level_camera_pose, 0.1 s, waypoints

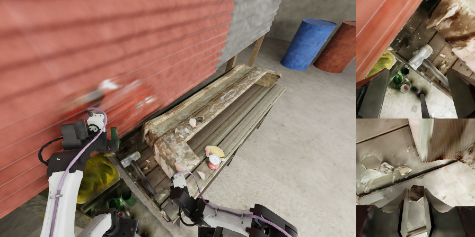R 8 828 259, -33 63 70, 90 -1 43, 22. L -307 546 391, 8 53 84, 100 0 -10, 87. Camera 869, 1 71 70, 100 -1 0
R502707315467563570590499543022 L423637348508553584600500490087

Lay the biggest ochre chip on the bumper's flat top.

R502706315466561571590499543017 L423636348508553584600500490087
